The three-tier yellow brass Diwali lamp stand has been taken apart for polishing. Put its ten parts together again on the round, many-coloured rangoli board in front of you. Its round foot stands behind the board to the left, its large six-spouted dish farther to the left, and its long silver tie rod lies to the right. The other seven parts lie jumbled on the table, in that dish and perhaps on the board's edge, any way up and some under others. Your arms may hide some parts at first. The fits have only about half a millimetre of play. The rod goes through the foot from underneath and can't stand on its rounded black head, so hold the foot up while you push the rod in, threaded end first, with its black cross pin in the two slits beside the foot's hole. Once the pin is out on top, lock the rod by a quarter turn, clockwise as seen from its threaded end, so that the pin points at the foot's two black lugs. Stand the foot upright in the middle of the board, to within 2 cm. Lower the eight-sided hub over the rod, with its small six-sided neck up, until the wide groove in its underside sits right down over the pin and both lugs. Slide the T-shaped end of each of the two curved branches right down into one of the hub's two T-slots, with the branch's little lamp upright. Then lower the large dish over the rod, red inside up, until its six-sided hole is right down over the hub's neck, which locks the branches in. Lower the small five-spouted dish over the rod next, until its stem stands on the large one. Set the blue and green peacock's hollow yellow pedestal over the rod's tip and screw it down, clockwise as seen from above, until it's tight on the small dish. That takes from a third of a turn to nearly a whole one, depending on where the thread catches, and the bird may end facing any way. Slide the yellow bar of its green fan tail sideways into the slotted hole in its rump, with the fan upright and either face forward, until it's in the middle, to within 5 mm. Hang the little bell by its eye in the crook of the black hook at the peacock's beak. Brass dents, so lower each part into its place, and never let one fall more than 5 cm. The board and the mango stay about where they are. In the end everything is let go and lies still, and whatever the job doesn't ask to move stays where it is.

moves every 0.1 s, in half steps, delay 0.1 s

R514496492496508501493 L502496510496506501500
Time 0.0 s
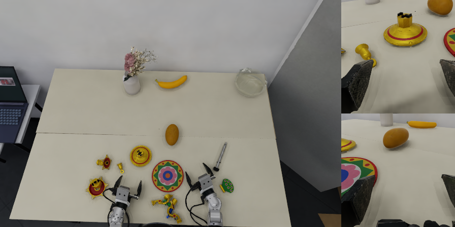C563 R523770316458515589590497543082e539753230 L453770304522526594597507475082e444753216

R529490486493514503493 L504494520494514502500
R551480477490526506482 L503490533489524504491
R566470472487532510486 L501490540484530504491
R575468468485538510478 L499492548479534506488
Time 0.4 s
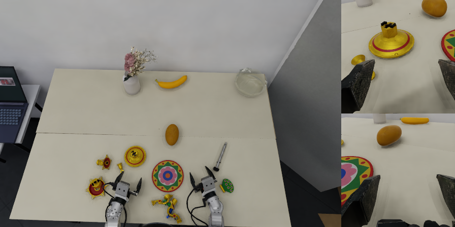C563 R528769313466520592594501534066e539753226 L454768308532529590593508465076e441753221

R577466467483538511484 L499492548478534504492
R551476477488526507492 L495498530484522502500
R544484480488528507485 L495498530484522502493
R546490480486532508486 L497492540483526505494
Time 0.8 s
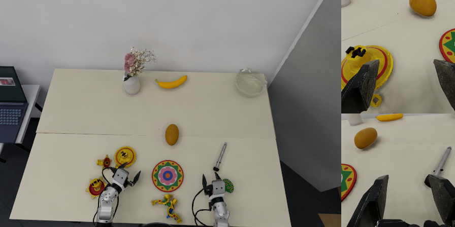C563 R539765309484527595599508515044e539753220 L456766316548538579584506446065e433750235

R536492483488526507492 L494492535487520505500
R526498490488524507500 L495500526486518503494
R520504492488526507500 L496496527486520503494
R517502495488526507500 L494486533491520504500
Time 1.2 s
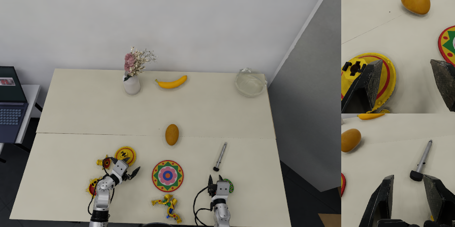C563 R545764307498533594599512498033e537753220 L456765321558545568575503434057e430746245

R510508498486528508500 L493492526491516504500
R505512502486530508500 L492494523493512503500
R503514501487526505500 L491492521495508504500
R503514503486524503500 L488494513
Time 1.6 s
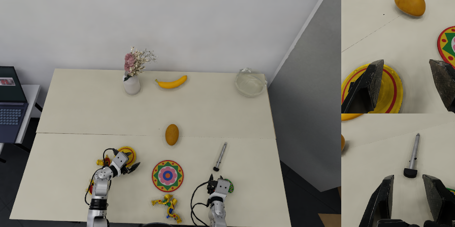C563 R546765307512540591597516480033e532755224 L457763325564549558567499426055e430741253

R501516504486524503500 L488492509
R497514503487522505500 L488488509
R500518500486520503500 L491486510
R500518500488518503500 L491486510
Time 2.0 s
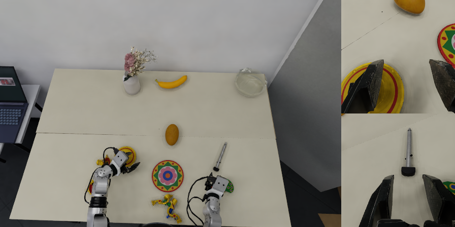C563 R546767308523547585592517465033e527755229 L457764325565551556566498425055e430740254

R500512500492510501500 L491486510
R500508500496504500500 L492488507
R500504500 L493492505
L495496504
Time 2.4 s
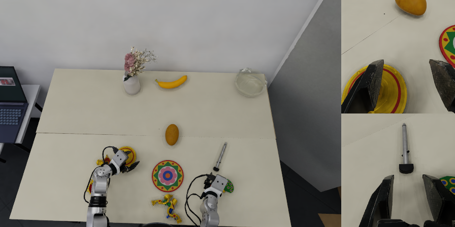C563 R546768308528550582590517459033e524755231 L456763326564551557567500425055e430740255

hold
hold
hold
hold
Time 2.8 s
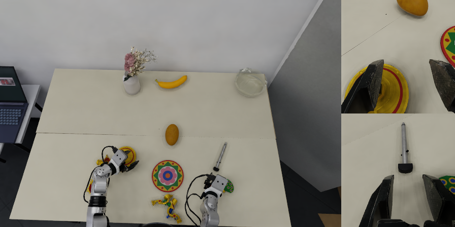C563 R547769308529551581589517458033e524755231 L456763327564551558567500426055e430739255

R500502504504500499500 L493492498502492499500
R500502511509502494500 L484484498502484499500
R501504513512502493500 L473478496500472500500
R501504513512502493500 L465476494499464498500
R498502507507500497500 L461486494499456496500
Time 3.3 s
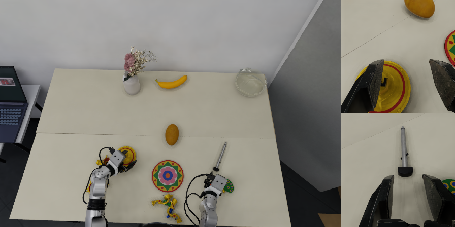C563 R547769310531546583589516458033e524755230 L452760326557551565575501433055e429741252

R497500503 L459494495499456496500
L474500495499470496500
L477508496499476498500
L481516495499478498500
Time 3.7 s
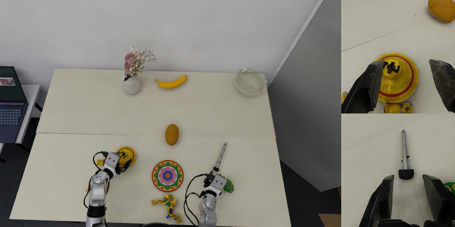C563 R547769311532544584589516458033e524755230 L446758326542550576588500452055e429743248

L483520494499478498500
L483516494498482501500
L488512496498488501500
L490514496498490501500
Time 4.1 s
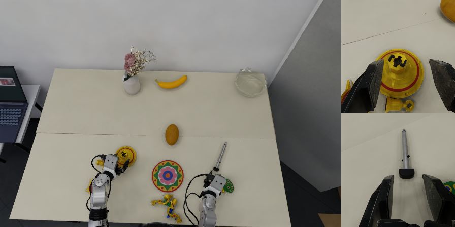C563 R547769310532544584589516458033e524755230 L444760326534549580592499461055e431746247

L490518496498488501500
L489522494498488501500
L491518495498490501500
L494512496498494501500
